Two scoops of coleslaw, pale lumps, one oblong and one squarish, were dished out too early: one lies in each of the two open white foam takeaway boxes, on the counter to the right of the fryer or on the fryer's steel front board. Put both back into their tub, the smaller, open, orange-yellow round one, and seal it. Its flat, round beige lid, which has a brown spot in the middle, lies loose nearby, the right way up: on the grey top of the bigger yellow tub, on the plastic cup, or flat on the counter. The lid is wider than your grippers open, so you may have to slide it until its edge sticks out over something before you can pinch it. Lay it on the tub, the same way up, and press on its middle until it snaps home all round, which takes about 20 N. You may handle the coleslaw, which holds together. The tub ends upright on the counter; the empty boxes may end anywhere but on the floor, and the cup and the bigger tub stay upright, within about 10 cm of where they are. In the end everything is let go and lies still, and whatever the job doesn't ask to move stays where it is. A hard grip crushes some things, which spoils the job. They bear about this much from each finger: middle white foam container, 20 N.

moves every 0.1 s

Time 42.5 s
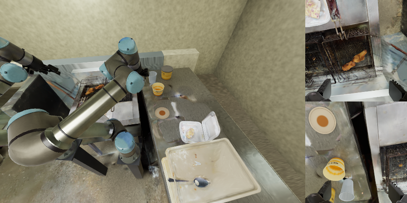C548 R476620413504588548400502505087 L324619422502587550400499504087

R509504502499501500500
R536516506496503499500
R574534508492506498500
R611555503488508498500
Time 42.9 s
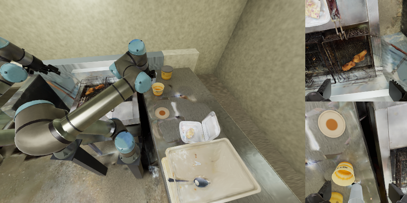C548 R493627415507591542401504509087 L324619422502587550400499504087

R635575489486510499500
R592554488490507500500
R595564473489507501500
R606580454487508502500
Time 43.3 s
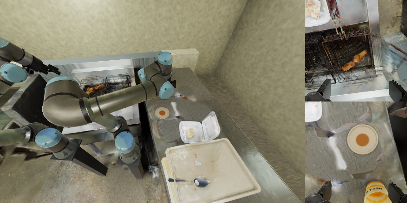C548 R531651408511596527402506519087 L324619422502587550400499504087

R594572457488507502500
R580574445489507504500
R576584430488507505500
R566575437490506505500
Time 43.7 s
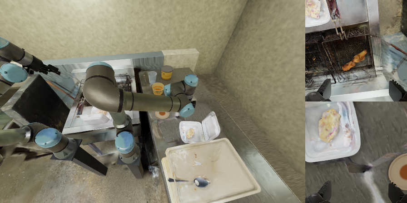C548 R564681386508599511404504527087 L324619422502587550400499504087

R547567439492505505500
R538565437493504506500
R540577424492505507500
R520549452495503505500
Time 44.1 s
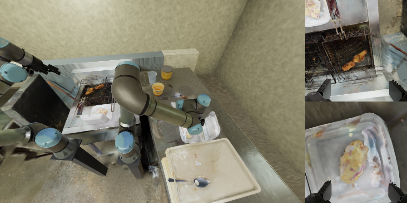C548 R578705363501600501405500532087 L324619422502587550400499504087

R507522478498502502500
R501506495
hold
hold
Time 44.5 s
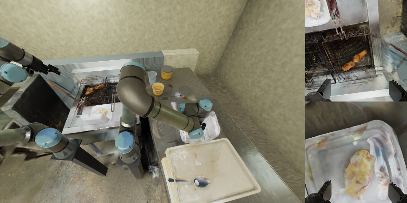C548 R579708360500600500406500533087 L324619422502587550400499504087

hold
R501506499
R501511498
R500516497
R500517496
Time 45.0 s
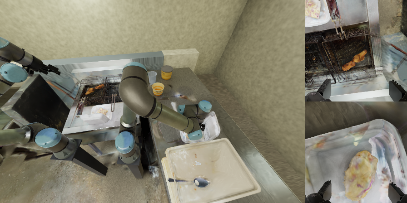C548 R579712360500600500406500533087 L324619422502587550400499504087

R500514497
R500514498
R500514500
R500517500
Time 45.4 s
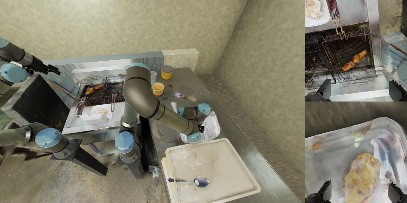C548 R579717359500600500406500533087 L324619422502587550400499504087

R500517500
R500518499
R500514499
R500507500500500500460
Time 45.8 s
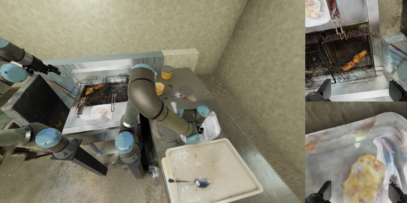C548 R579722359500600500406500533087 L324619422502587550400499504087

R499502500500500500460
R499501500500500500460
R500500500500500500460
R500500500500500500460
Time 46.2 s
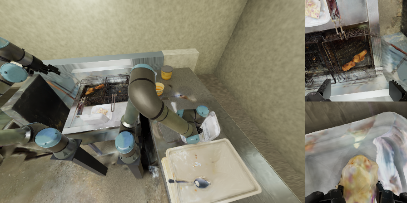C548 R579722359500600500406500533040 L324619422502587550400499504087

R500500500500500500460
R500500500500500500466
R500500500500500500466
R500487500500500500466
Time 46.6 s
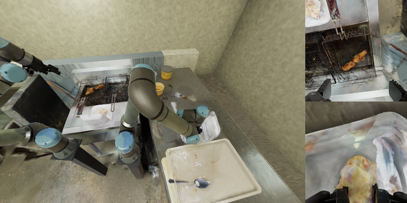C548 R579722359500600500406500533034 L324619422502587550400499504087

R500475500
R500455502500498500490
R499446504
R495445512500492500490
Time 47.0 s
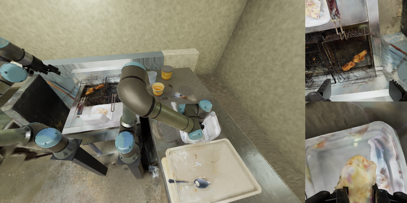C548 R579707360499600500405499531033 L324619422502587550400499504087

R491452518500489499490
R493473515500490499490
R498488506500496500490
hold
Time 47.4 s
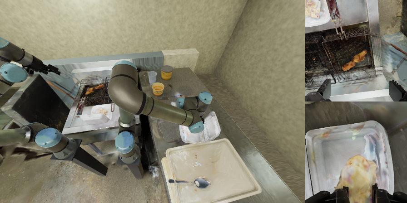C548 R577697364500600500402500522033 L324619422502587550400499504087

hold
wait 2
R500500506
R502498524500497500490
R502495550500493500490
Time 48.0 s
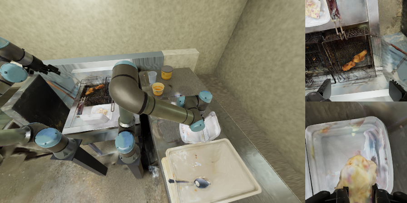C548 R577697369500600500402500520033 L324619422502587550400499504087

R499493577500488500490
R491492600500486500490
R480492619500483500490
R465493632500482500490
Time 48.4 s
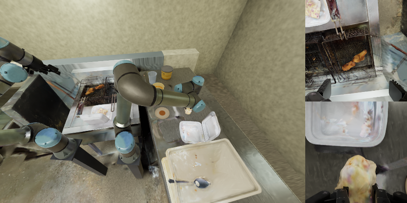C548 R573694406500600500400500501033 L324619422502587550400499504087

R448494638500480500490
R431495638500481500490
R451497587500488500490
R443498581500488500490
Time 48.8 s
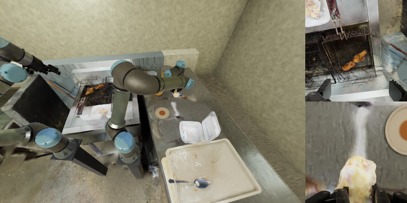C548 R553692448500600500402500480033 L324619422502587550400499504087

R430499582499487500490
R404499604500483500490
R412501581500487500490
R428501558500490500490
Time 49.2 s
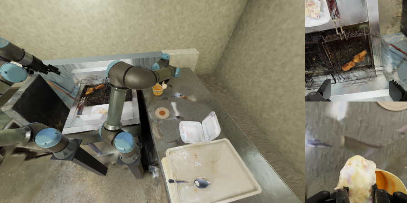C548 R523692480500600500407500463033 L324619422502587550400499504087

R452501535499494500490
R479501514
R495500503
hold
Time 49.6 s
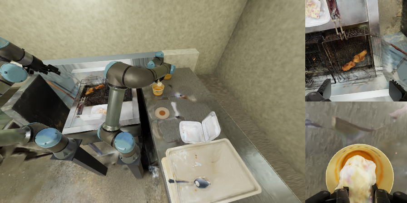C548 R514692486500600499409500460032 L324619422502587550400499504087

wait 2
R500506499
R500512498
R499517497
R499514498
R500514499
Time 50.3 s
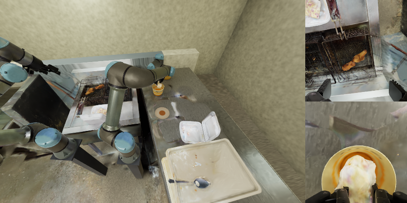C548 R514697485500600500408500460033 L324619422502587550400499504087

R500515500
R500518499
R500518500
R500518500
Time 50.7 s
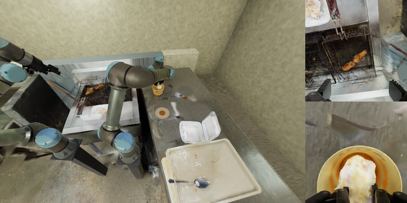C548 R514703485500600500408500460033 L324619422502587550400499504087

R500518500
R500517499
R500517500
R500517500
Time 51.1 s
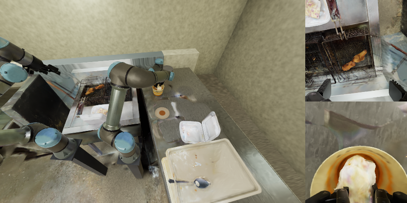C548 R514708485500600500408500460032 L324619422502587550400499504087

R499518500
R499518499
R499518500
R500518500
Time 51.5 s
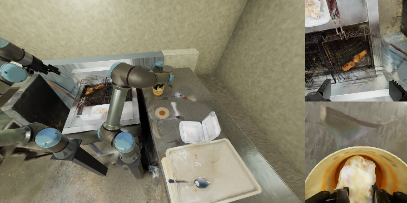C548 R514714485500600500408500460032 L324619422502587550400499504087

R500517500
R499511499
R499505500
R500501500500500500517
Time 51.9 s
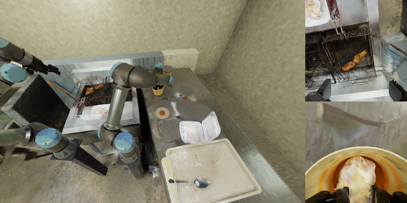C548 R514718485500600499408500460032 L324619422502587550400499504087

R500501500500500500517
R500501500500500500517
R500500500500500500511
R500489500
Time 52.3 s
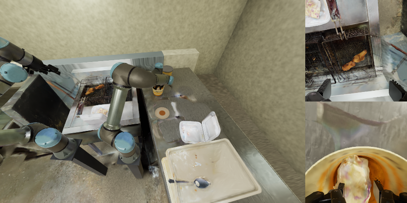C548 R514718485500600499408500460046 L324619422502587550400499504087

R500477500
R500457500
R500446501
R493448497501495500538
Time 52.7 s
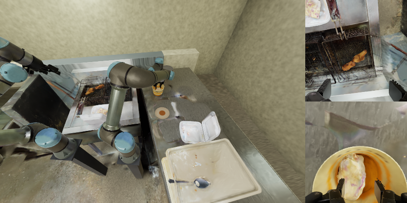C548 R514703485500600499409500459049 L324619422502587550400499504087

R487456494501491500538
R488475494501492500537
R495489498500497500524
R499499500500500500511
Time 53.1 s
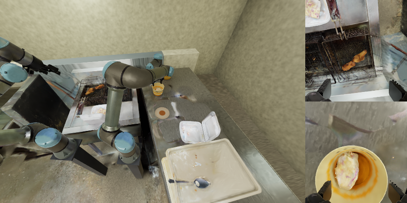C548 R511695483500600500412500453087 L324619422502587550400499504087

hold
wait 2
R489499500500498500500
R461495501500495500500
R421490500500489500500
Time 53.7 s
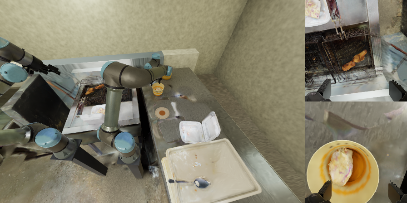C548 R503694483500600500414500449087 L324619422502587550400499504087

R383486494500484500500
R356484481500480500500
R402489484500486500500
R396489472500485500500
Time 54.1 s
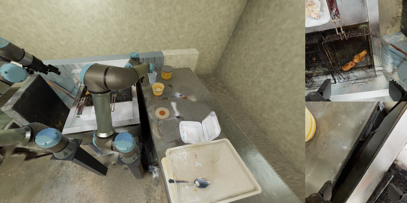C548 R460690478500600499426500433087 L324619422502587550400499504087

R381490456500482500500
R394491458500484500500
R405492450501484500500
R404493437501483500500
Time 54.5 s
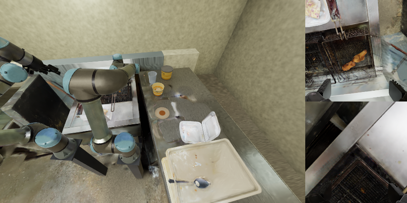C548 R422687461500600499442500419087 L324619422502587550400499504087

R416494444501485500500
R433495445500487500500
R441497443500487500500
R433497431500485500500
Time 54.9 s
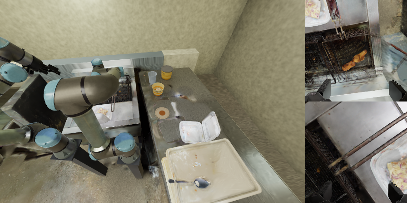C548 R394685438500600500458500409087 L324619422502587550400499504087

R462498456500490500500
R484499481500496500500
R496499495
hold
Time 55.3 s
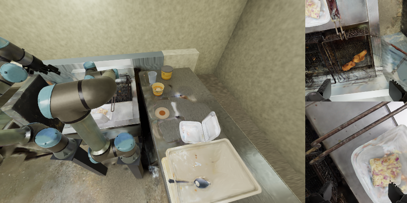C548 R388685430500600500464500407087 L324619422502587550400499504087

hold
hold
R491516491500498500500
R474552467500493500500
R461583441500488500500
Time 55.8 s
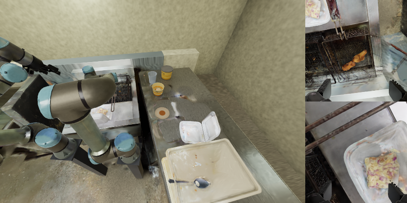C548 R382696424500600500469500405087 L324619422502587550400499504087

R468576440500489500500
R485540466500494500500
R497510491
hold
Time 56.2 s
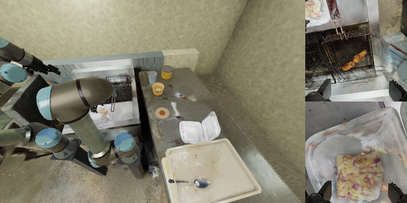C548 R376710412500600500476500403087 L324619422502587550400499504087

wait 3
R501506501
R502512501
R502517500
R503517499500499500500
R502514499
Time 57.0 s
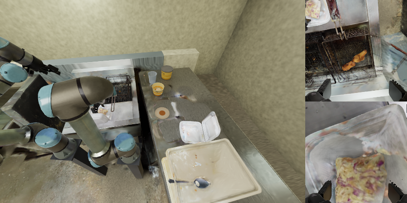C548 R377715412500600500476500403087 L324619422502587550400499504087

R502514499
R500515500
R501517499
R500517500
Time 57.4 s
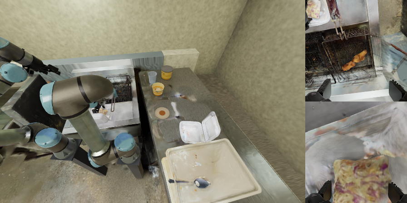C548 R377720412500600500477500403087 L324619422502587550400499504087

R501517499
R500514500
R500508499
R500503500
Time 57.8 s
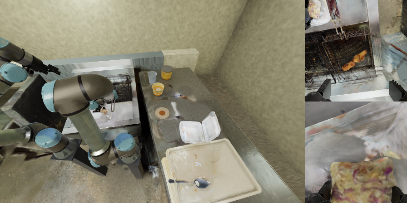C548 R377724412500600500477500403087 L324619422502587550400499504087

R500500499500500500460
R500500499500500500460
R500500499500500500460
R500500500500500500460
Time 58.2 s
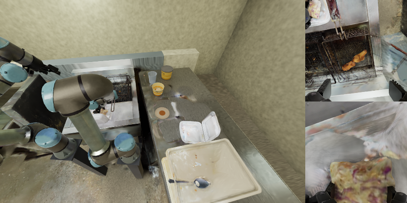C548 R377725412500600500477500403074 L324619422502587550400499504087

R500500500500500500460
R500500500500500500460
R500486500
R500473500
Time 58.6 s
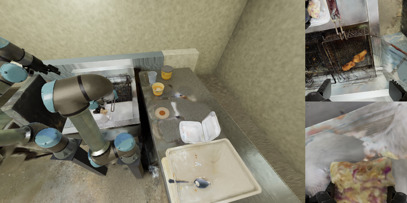C548 R377722411500600500477500403074 L324619422502587550400499504087

R500451501
R500441501
R499432501
R499433501
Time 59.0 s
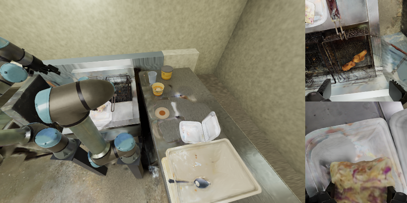C548 R377701411500600500477500403073 L324619422502587550400499504087

R508436506500504500490
R517439510500509500490
R528453516500515500490
R531464518501517500490
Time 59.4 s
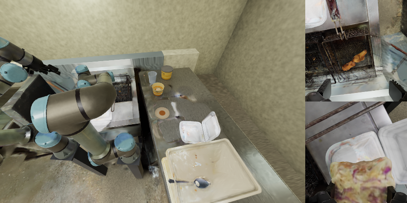C548 R384682415500600500465500406073 L324619422502587550400499504087

R522482513500512500490
R509491506500505500490
hold
hold
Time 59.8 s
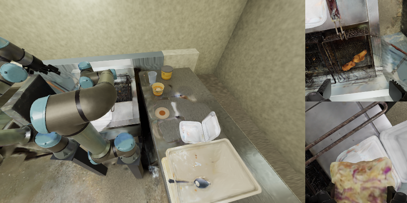C548 R388678417500600500458500409073 L324619422502587550400499504087

hold
R504500508500503500490
R518500529500511500490
R540500559500523500490
R566501586500534500490
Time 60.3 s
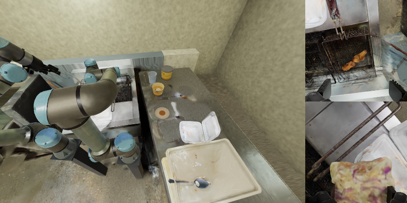C548 R397678431500600500442500418073 L324619422502587550400499504087

R593504602500543500490
R621509607500549500490
R586508568500533500490
R600511561500534500490
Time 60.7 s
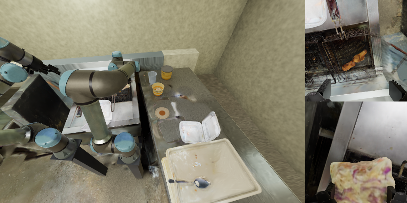C548 R432681463500600500410500457073 L324619422502587550400499504087

R624515559500539500490
R611512551500534500490
R611515535500532500490
R620518526500533500490
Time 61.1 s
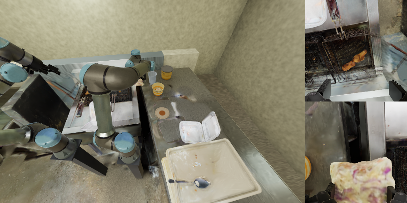C548 R473686480500600500400500499073 L324619422502587550400499504087

R607515522500529500490
R588514510500524500490
R576513503500520500490
R578513502500521500490
